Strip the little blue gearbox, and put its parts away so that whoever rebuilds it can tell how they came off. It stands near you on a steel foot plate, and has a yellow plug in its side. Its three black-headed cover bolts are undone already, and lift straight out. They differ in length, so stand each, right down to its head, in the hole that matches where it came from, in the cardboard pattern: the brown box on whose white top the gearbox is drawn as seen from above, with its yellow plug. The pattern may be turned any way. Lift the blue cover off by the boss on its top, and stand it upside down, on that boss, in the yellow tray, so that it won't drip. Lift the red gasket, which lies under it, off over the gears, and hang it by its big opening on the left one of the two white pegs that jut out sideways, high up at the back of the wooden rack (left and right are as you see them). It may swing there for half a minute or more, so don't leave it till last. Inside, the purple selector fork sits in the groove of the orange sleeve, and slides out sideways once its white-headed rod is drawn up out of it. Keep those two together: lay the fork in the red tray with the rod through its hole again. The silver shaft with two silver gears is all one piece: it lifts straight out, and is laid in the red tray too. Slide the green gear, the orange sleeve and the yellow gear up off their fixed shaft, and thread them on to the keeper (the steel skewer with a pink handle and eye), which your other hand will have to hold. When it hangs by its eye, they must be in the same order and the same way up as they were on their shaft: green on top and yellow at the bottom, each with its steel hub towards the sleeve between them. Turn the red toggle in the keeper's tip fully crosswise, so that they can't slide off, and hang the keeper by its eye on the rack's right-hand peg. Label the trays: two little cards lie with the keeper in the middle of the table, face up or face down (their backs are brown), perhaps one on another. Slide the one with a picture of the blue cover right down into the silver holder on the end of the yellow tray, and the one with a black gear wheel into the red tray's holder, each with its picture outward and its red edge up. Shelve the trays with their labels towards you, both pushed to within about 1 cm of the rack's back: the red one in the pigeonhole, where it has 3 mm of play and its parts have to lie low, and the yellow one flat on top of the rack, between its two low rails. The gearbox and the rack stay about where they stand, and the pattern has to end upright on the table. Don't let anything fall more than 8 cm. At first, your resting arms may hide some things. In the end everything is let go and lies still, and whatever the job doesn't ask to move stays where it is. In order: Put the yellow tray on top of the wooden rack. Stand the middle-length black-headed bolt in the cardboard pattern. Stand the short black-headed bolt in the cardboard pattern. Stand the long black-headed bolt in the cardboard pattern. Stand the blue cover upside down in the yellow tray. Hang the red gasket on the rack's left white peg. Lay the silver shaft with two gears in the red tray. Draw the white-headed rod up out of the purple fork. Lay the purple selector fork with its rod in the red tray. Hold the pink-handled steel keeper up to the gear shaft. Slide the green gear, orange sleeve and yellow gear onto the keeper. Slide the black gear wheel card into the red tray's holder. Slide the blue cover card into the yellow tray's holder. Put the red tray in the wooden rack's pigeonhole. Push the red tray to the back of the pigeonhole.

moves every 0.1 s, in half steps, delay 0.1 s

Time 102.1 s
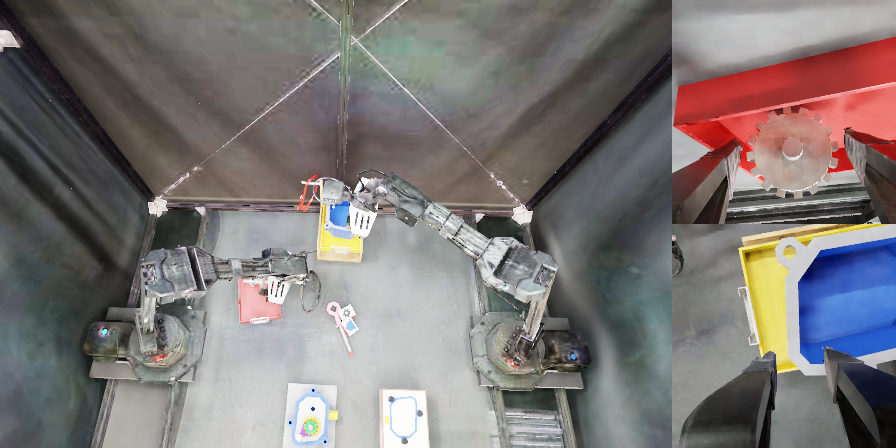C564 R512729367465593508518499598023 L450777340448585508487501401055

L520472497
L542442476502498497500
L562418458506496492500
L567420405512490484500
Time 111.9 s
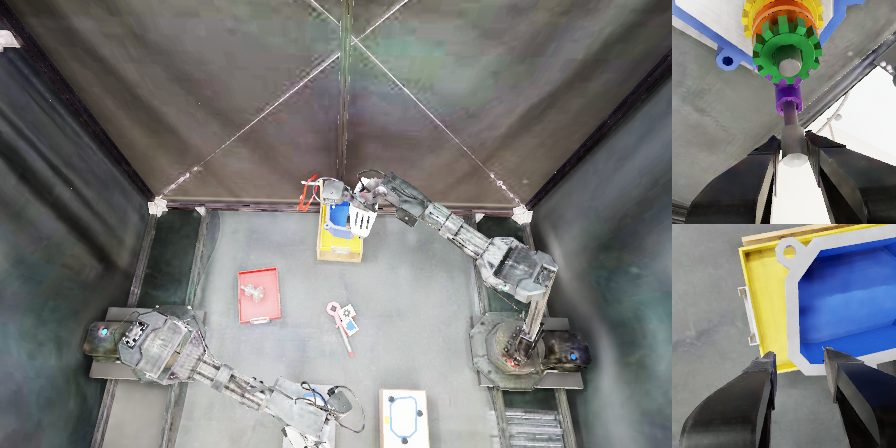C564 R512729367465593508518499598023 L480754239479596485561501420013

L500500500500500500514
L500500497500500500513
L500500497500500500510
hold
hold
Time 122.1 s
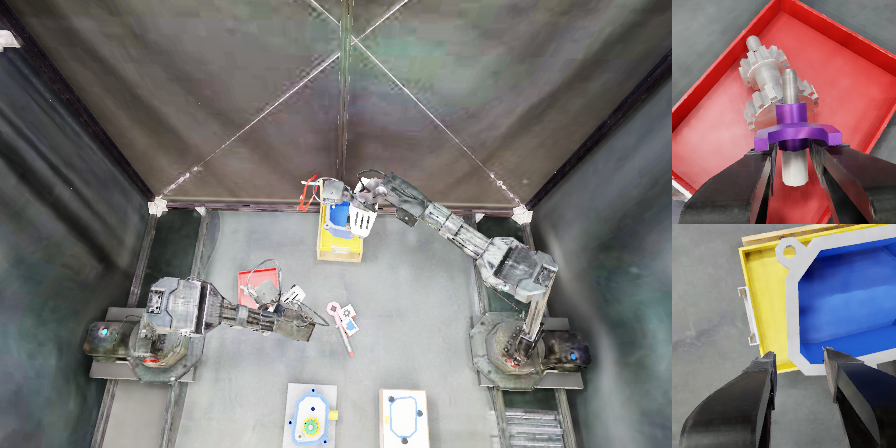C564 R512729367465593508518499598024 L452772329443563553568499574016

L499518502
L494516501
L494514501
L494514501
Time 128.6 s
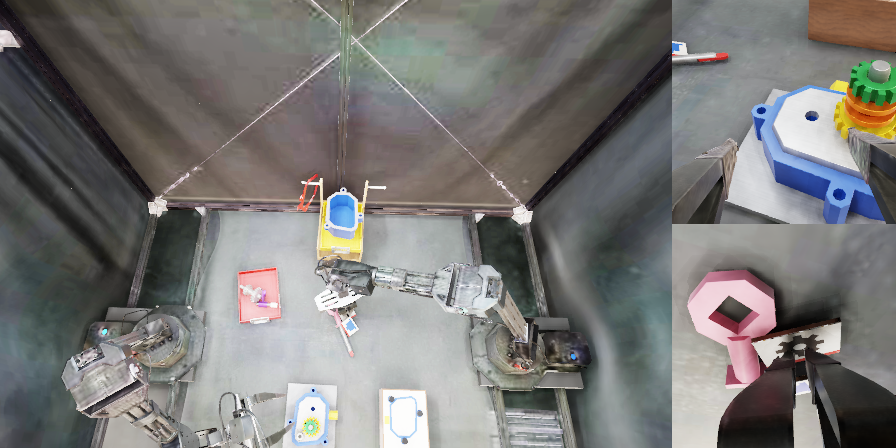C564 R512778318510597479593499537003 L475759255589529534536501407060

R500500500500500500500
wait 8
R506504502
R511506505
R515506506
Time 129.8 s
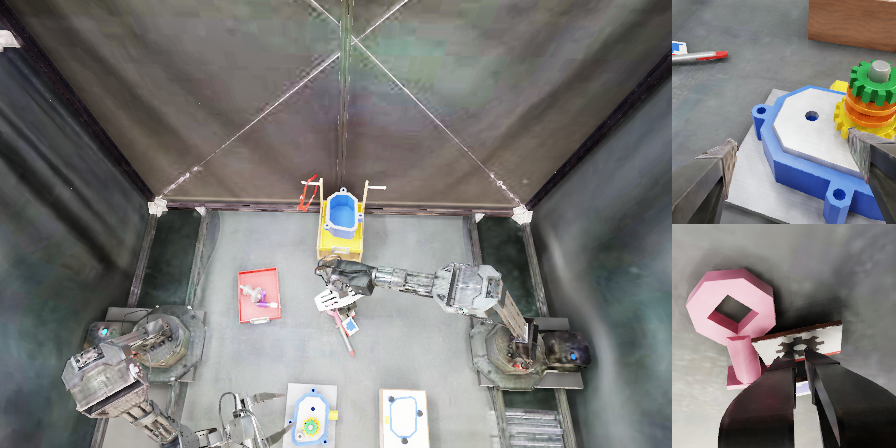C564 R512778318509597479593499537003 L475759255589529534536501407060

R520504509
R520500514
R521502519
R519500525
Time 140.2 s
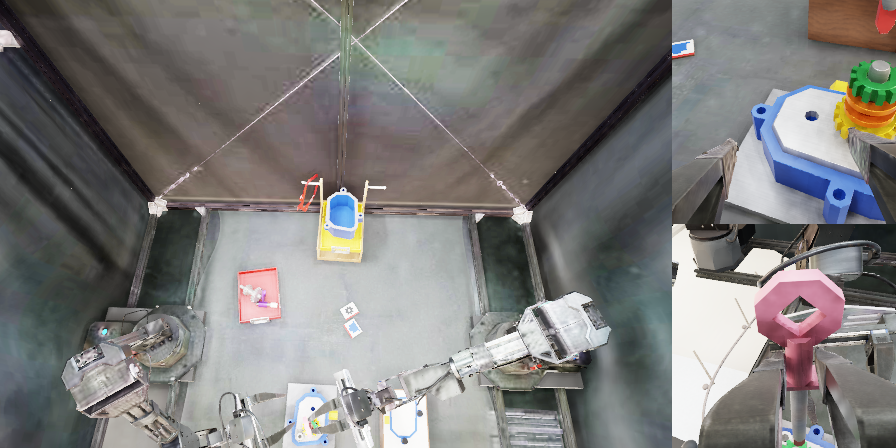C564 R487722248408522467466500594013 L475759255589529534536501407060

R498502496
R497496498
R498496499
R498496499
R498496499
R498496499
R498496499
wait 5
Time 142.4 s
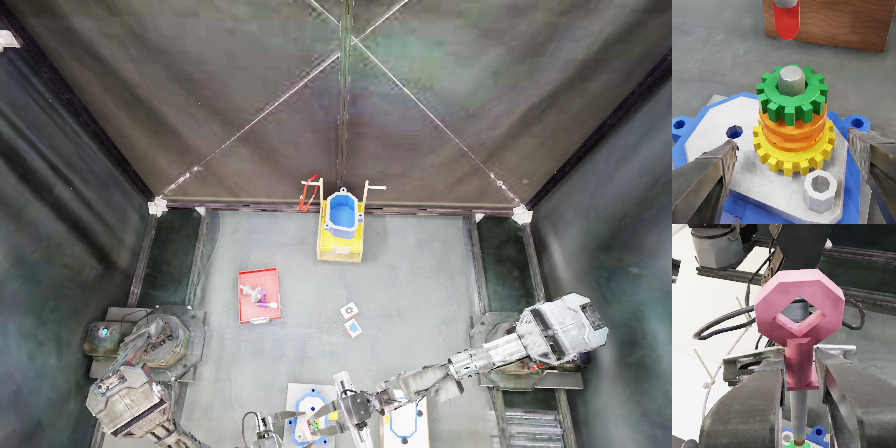C564 R487723247408523467466499594013 L488766245589530534535502406060

L513502502
L507500497
L504498498
hold
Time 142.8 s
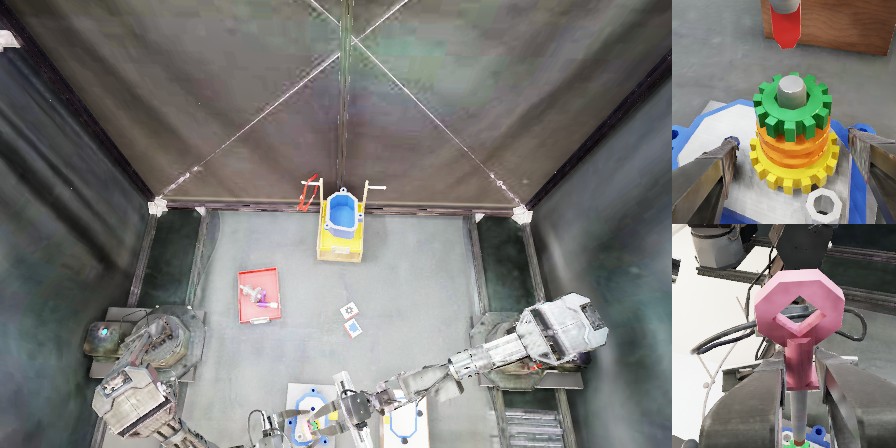C564 R487723247408523467466499594013 L490767246589530534535502406060

L504498501
hold
hold
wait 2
R500506500 L500500500500500500471
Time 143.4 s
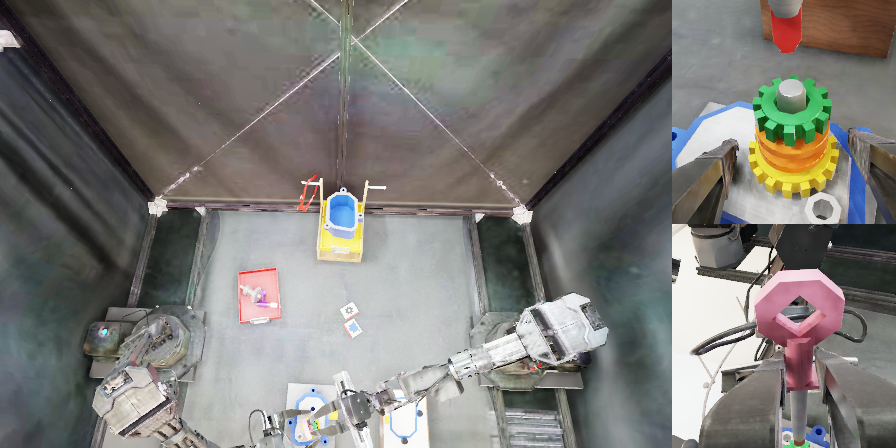C564 R487723247408523467466499594013 L491767246589530534535501406060

R498510499 L500500500500500500471
R500518500 L500500500500498500482
R500520500 L500500497500500500486
R502516501 L500500497500500500486
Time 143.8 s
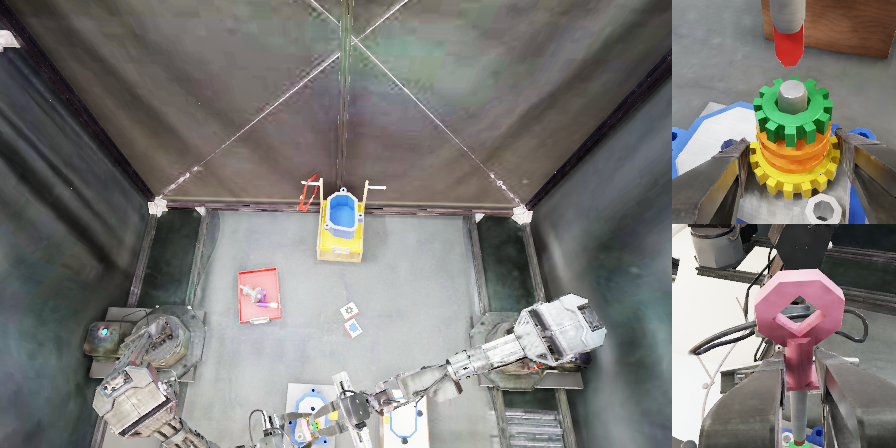C564 R487724247408522467466499594013 L491767246589530534536501407045

R503514500 L498500499500500500486
R504512501
R507512500
R507512500
R506510502
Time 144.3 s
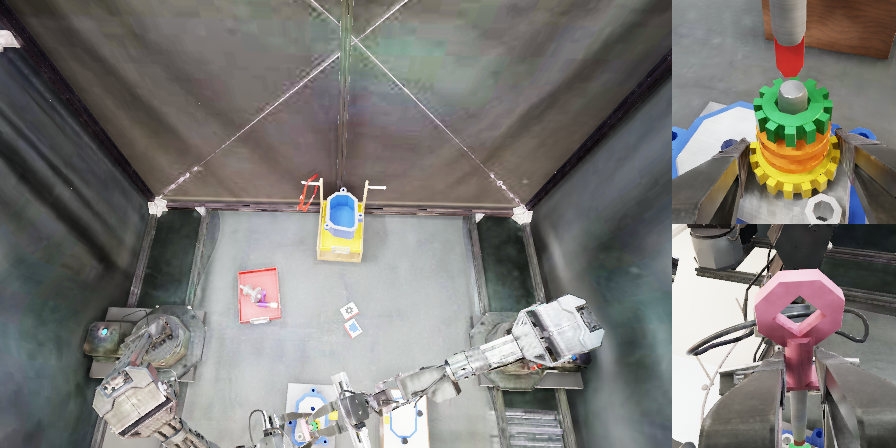C564 R486725247408522467466499594013 L491767246589530534536501407045

R504508501
R502506501
hold
hold
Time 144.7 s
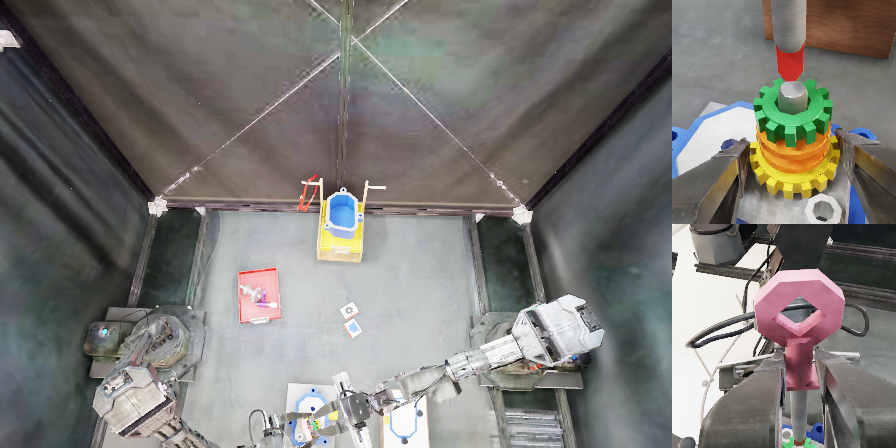C564 R487726247408522467466499594013 L491767246589530534536501407045

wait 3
R502500497 L501492498
R502498497 L500484500
L500470500
L500456500
L501444498
L501442498
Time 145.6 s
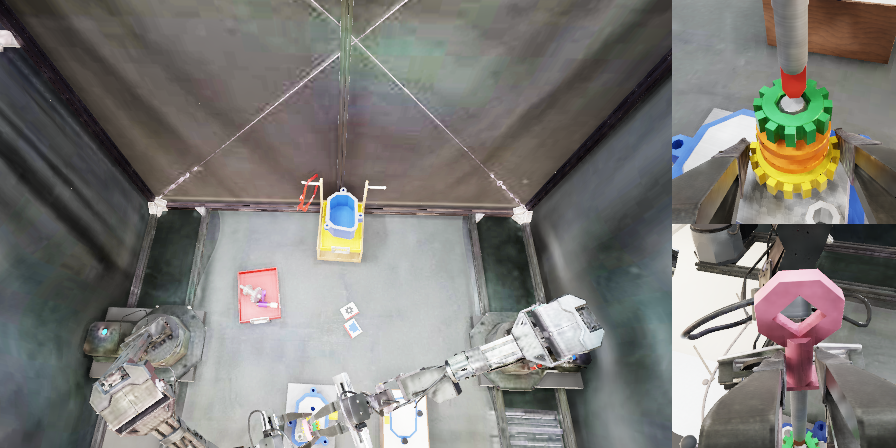C564 R487726247408523467466500594013 L491764246589530535536502407045

L501442498
L501442498
L500444500
L501444498
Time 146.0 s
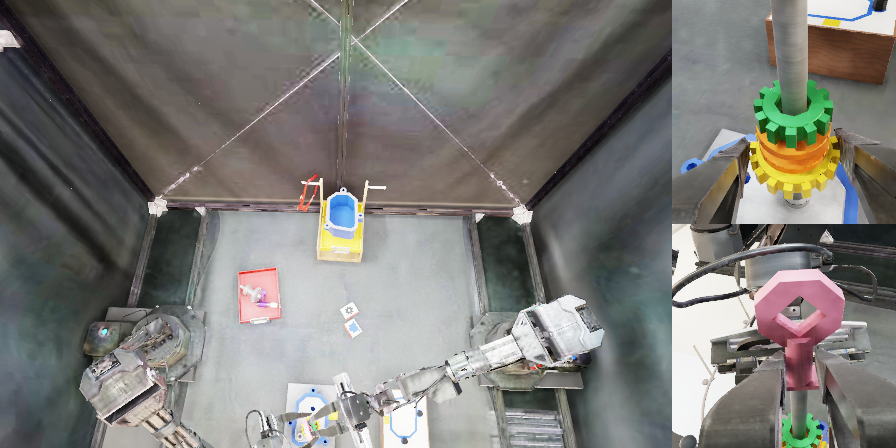C564 R487726247408523467466499594013 L491756246589531535536503407045

R503500495 L504452488
R506496487 L507462480
R508498479 L507466476
R509498477 L508468474
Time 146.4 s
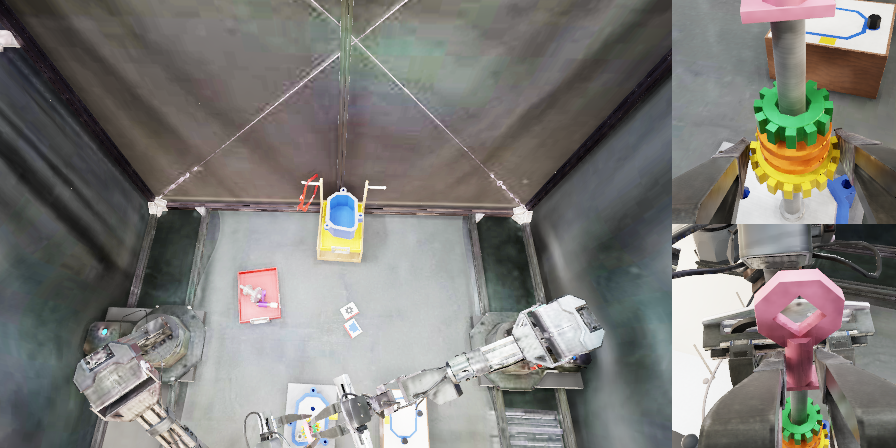C564 R488726245408523467466499594013 L491751245588531535537502407045

R506498485 L505474482
R503498492 L503480490
R500504500 L501482496
R501510498 L501480496
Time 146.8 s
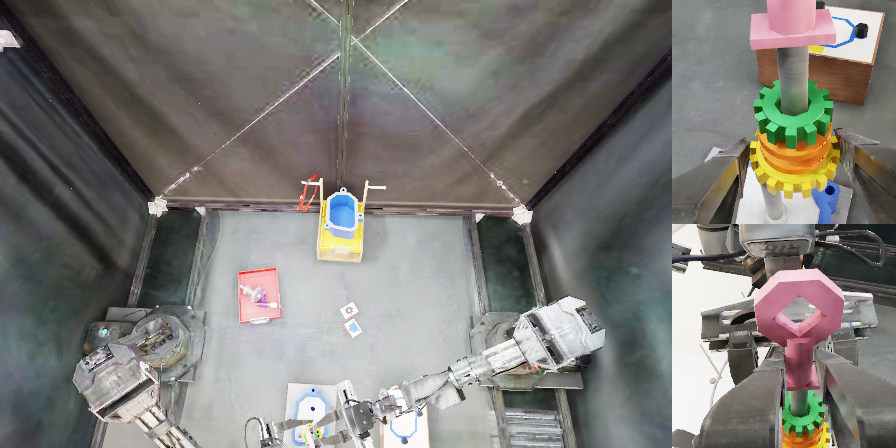C564 R489726243408523467466499594013 L492749243588531535537502407045

R501518498 L501476496
R498524499 L501474496
R498522499 L501474496
R498514499 L501478496
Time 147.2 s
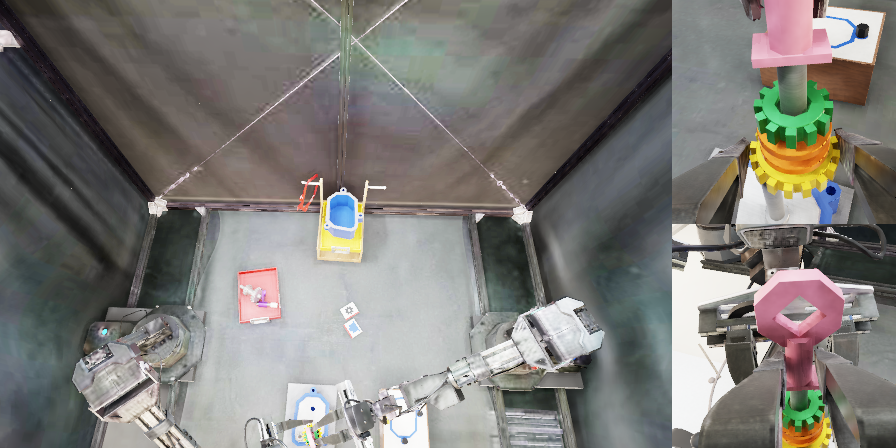C564 R489728243408522467466499594013 L492749243588531536537503407045

R496508509 L498478506
R493508520 L494480515
R488506531 L493482524
R489506534 L491486530
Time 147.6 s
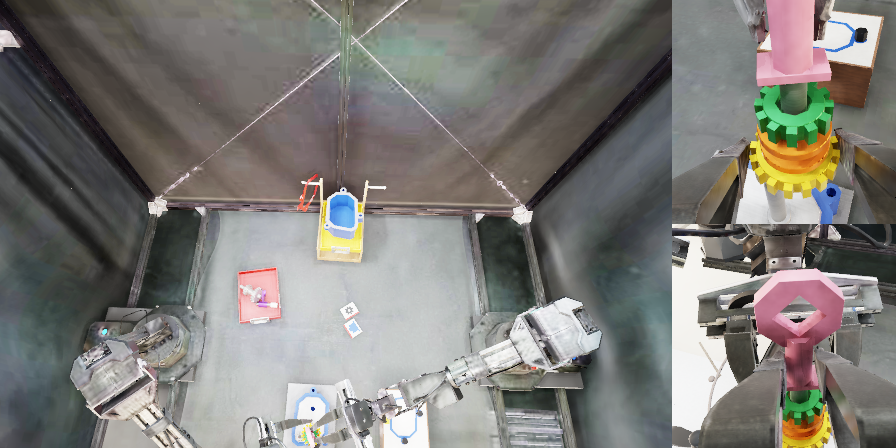C564 R488729244409522466465499594013 L491747243589531535536502407045

R492506526 L494488523
R495506518 L496488517
R495508518 L498490516
R495508518 L498490516
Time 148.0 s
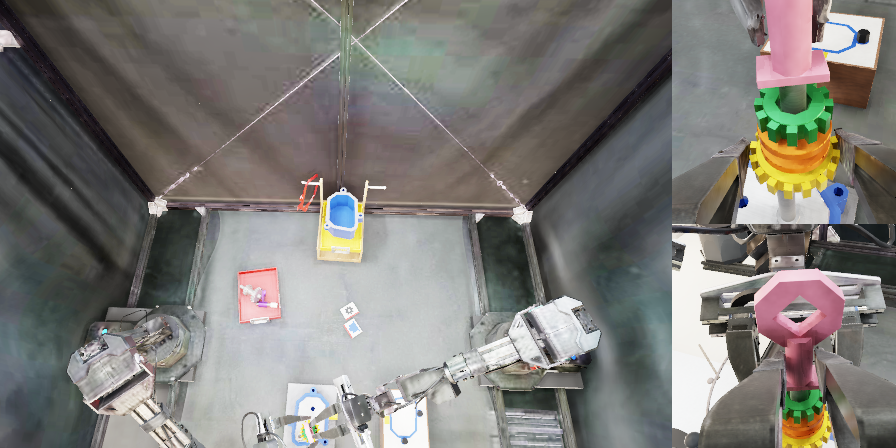C564 R488728245409521465464500593013 L491747244589530533534502406045

R496502517 L498490513
R496494512 L499490512
R496486509 L499492509
R498480506 L500492507
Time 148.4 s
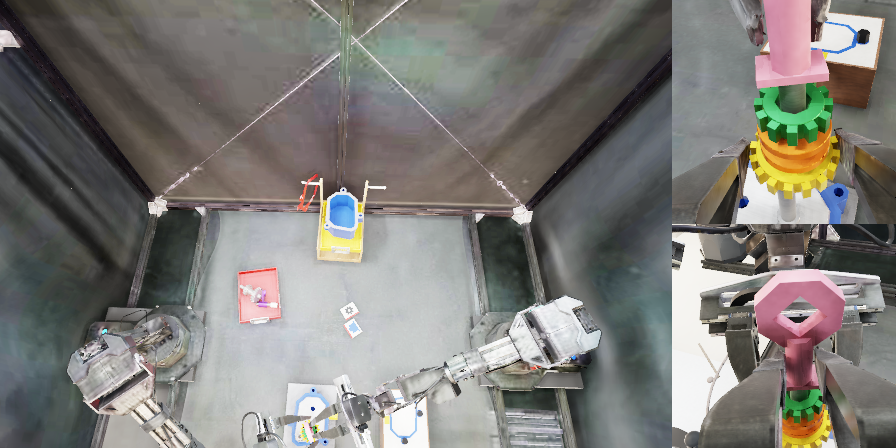C564 R488728246409522465464500593013 L491747244589530533534502406045

R497476505 L500492507
R497474505 L500492507
R497470505 L500492507
R495464504 L500492507
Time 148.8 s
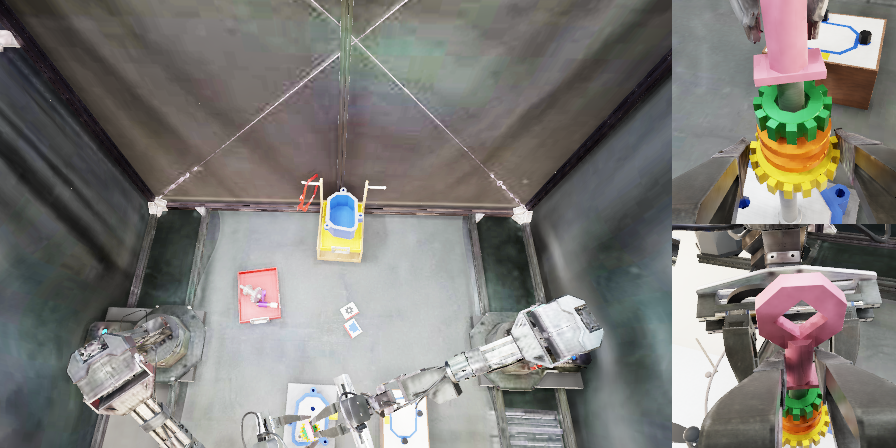C564 R488728246409525466465500594013 L491747245589530534535502406045

R495466504500500507490 L501492506
R495466504499500509490 L499494504
R494468501497500508490 L499496504
R494470501498502506490 L500496503
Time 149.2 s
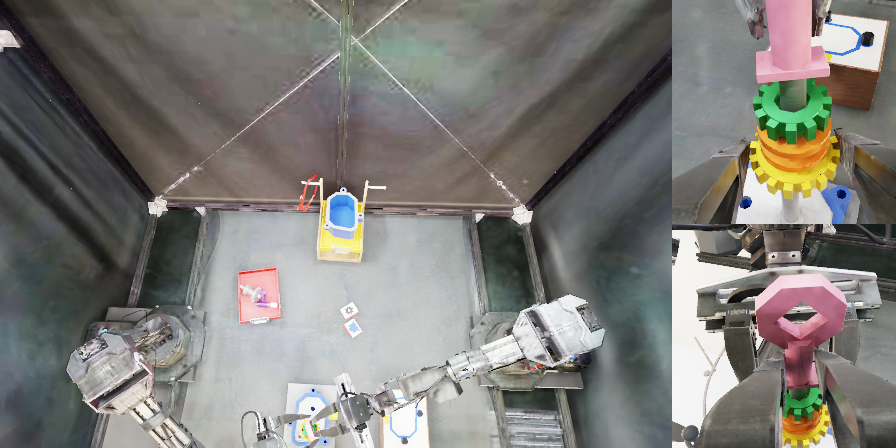C564 R488727246409525466465499594013 L491746245589531534536501407045

R496474499498502506490 L502496501
R496474499
R496478499
R497478498
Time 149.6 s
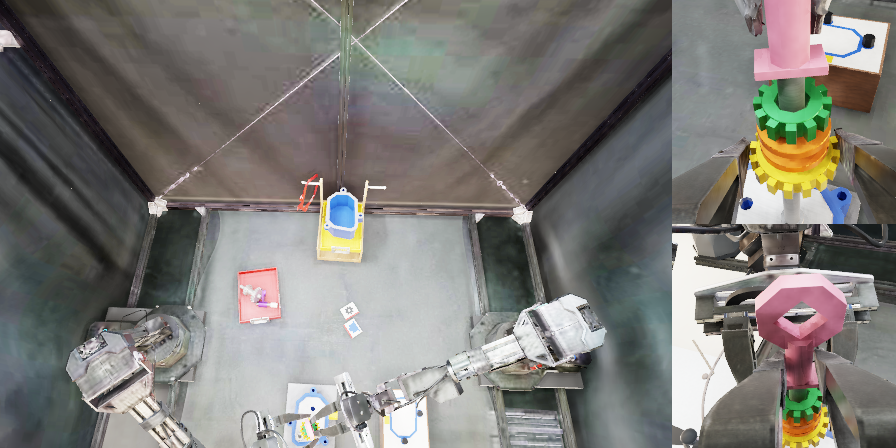C564 R488726247409524467466499594013 L491746246589531535536500407045

R498484499
R498492499
R498496499
hold
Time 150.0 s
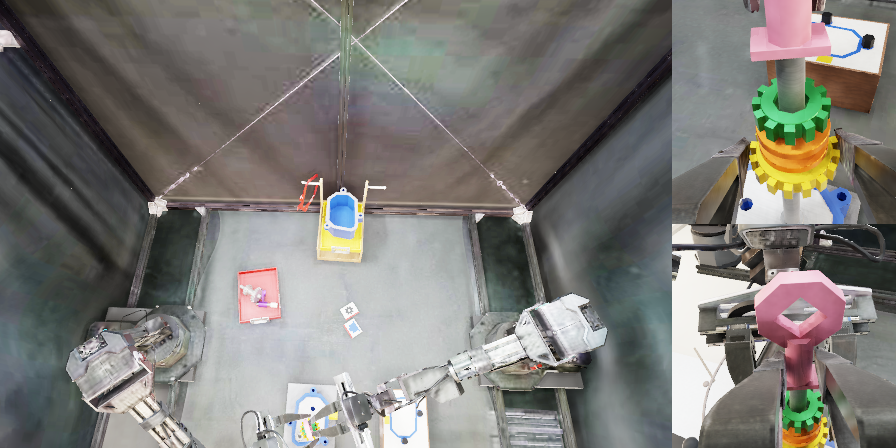C564 R487724247408522467466499594013 L491746245589531534536500407045

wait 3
R500498500
R500494500
R500492500
R500490500
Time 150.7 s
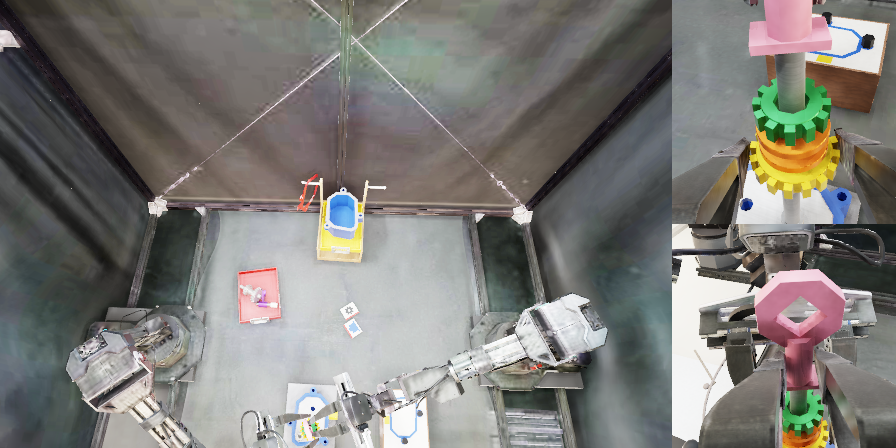C564 R487723247408522467466499594013 L491746245589530534536501407045

R502494501
R502494501
hold
R502504501
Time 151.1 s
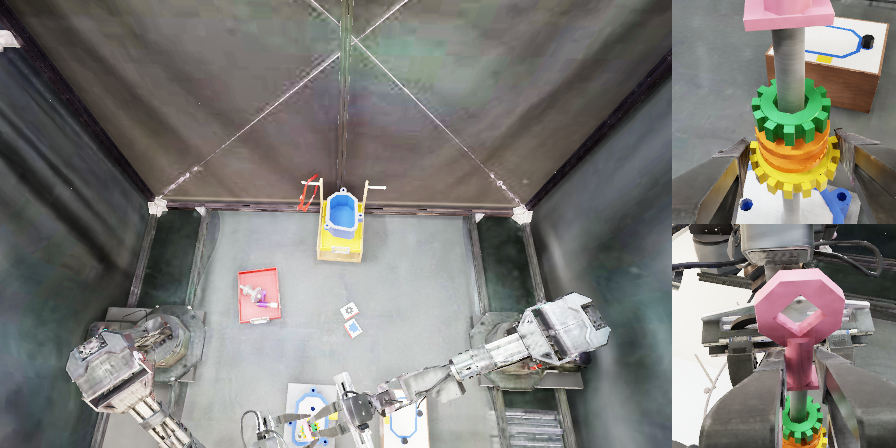C564 R487721247408521467466499594013 L491746245589530534536501407045

R502506501
R502506501
R502508501
R500508500
R502508501
R500506500
R500506500
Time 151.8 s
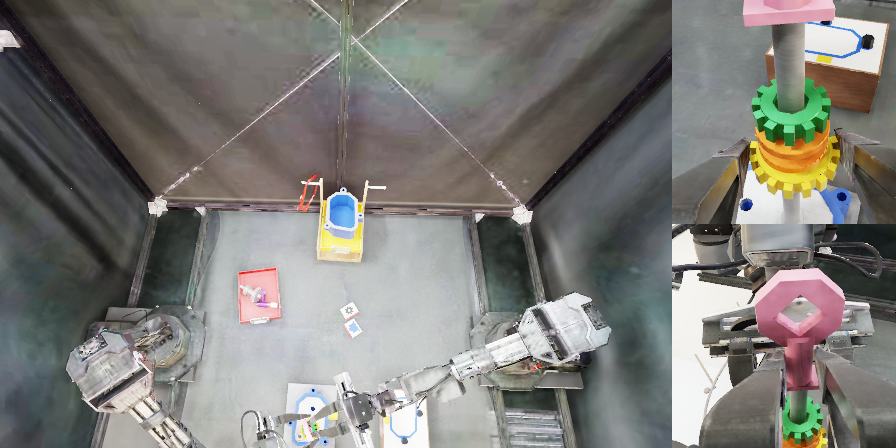C564 R487721247408521467466499594013 L491746245589530534536501407045

R500506500
R500504500
hold
R503512492 L502500494
R505520486 L505500486
R507528480 L507500480
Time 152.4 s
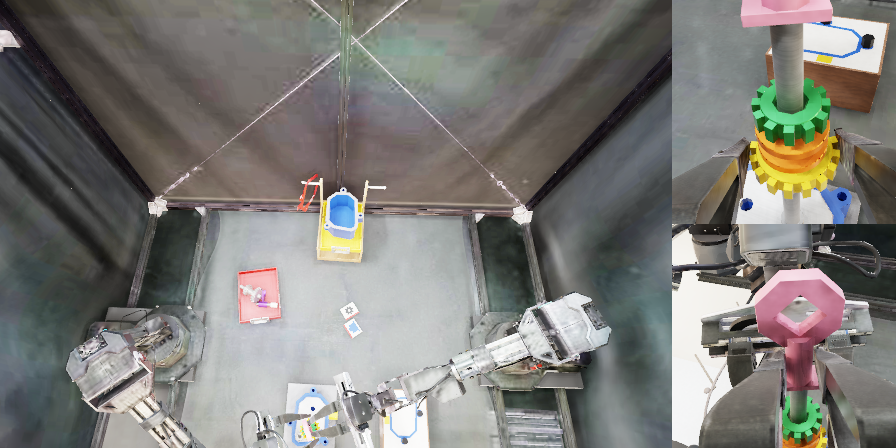C564 R487721247408521467466499594013 L491746245589531534536501407045

R510538475 L508502474
R510544483 L508502481
R507544490 L505502489
R505544496 L503504495
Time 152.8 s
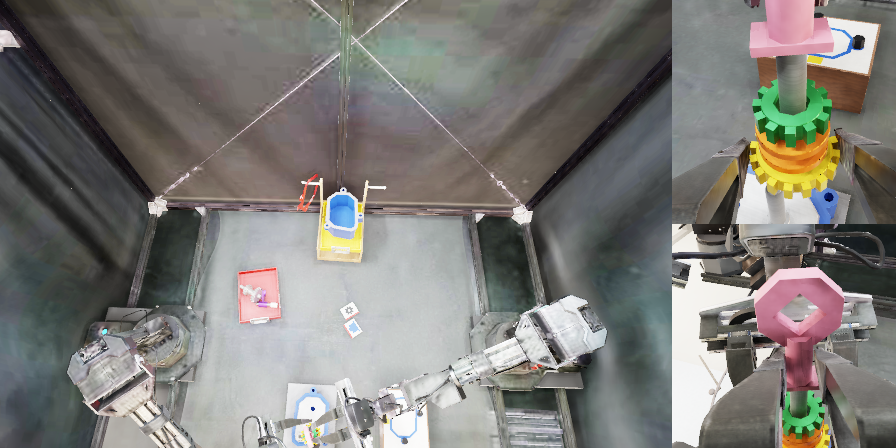C564 R488724244408520467466500594013 L492745243589531534536500407045

R505542496 L503504495
R505536496 L503502495
R507528497 L503502492
R505522496 L503500495
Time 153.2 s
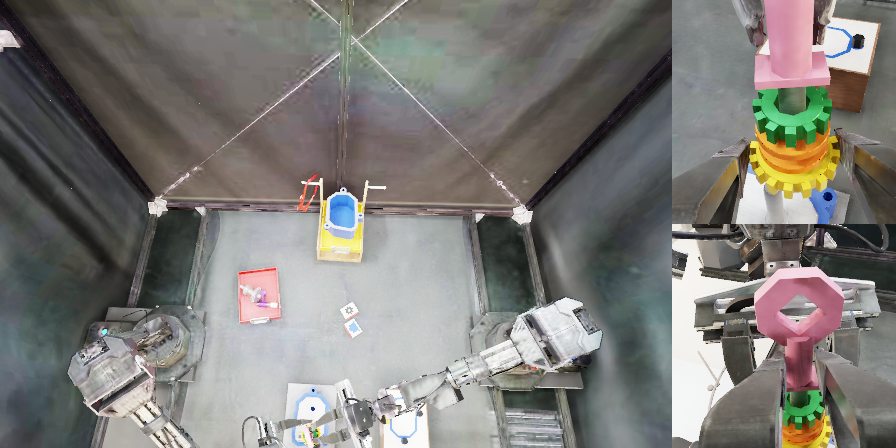C564 R488727243408520467466500594013 L492746243589531534536500407045

R506522499 L502502497
R506520499
R506520499
R503516500
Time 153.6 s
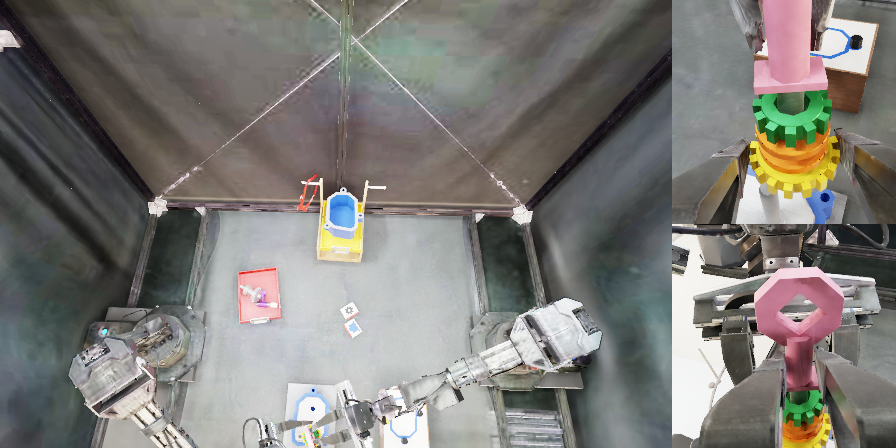C564 R488728243408521467466500594013 L492746242589530534536501407045

R503512500
R502506501
hold
hold
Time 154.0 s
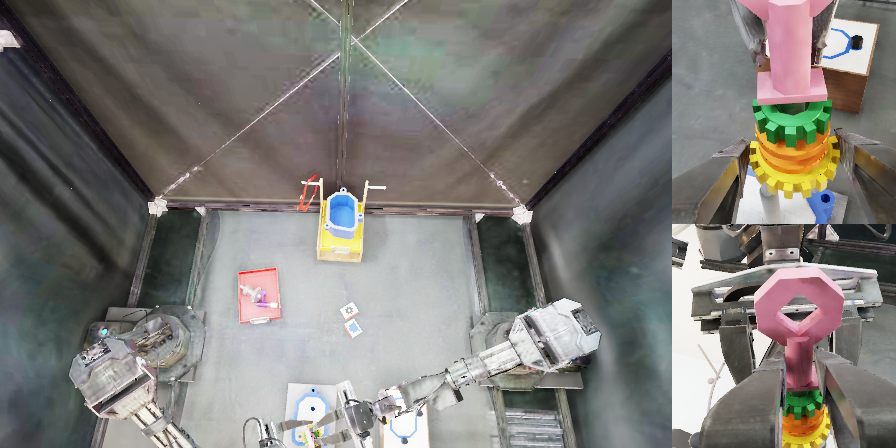C564 R488729243408521467466499594013 L492746242589530535536501407045

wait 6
R497500505 L495500504
R491500509 L491498506
R491500509 L491500506
R491498513 L490498510
R491496513 L491496513
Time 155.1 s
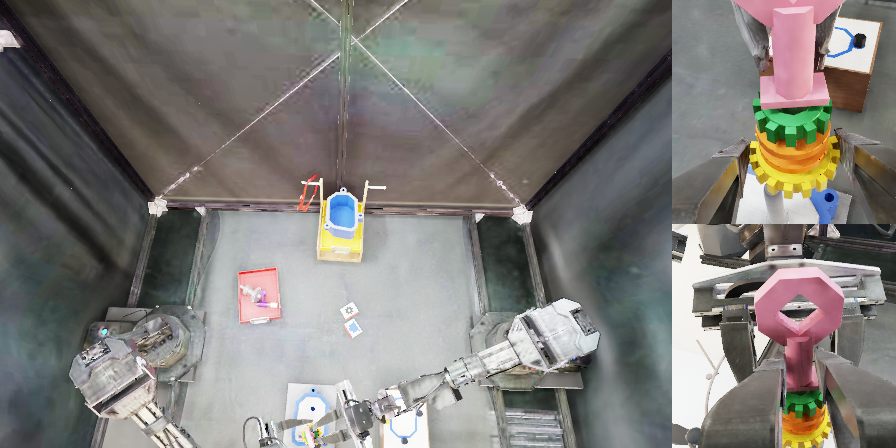C564 R488730243408522466465498594013 L492746243589530535536501407045

R490496517 L490496515
R490492517 L490492515
R490490517 L488492516
R490490517 L489492519
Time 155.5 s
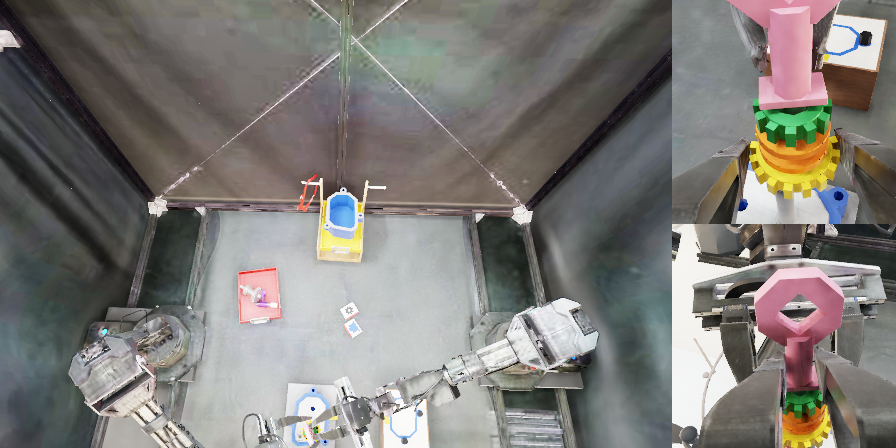C564 R488731245409523466465498594013 L491747245589530535536502407045

R488490521 L489494519
R489494519 L490492517
R491492513 L491494513
R493492510 L491492509
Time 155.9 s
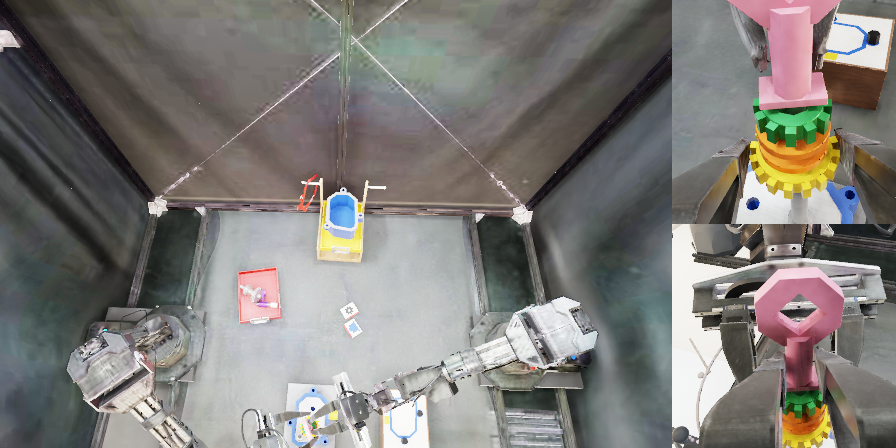C564 R487731247409523466465498594013 L491747247589530535536502407045

R493492507 L493494507
R493492507 L494492505
R494492505 L494492505
R494492505 L494492505
